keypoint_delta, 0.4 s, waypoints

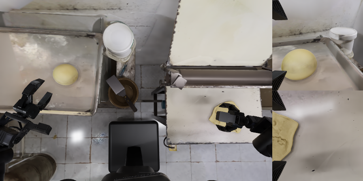R 500 871 -55, -7 100 7, 20 -5 98, 103. L -390 670 101, 30 46 84, -16 89 -43, 103. Camera 931, 2 99 11, 100 -2 0

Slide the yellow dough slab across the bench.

R647527503567494478479508489 L500500500501496502499504498
